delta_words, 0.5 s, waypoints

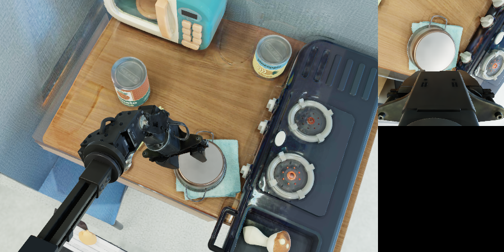R -3 658 175, 42 90 -4, 90 -42 13, 40. Camera 771, 0 94 33, 100 0 0

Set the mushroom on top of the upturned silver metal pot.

R right 59 up 2 near 64 tipnear 6 ccw 29 tipleft 12 close 1
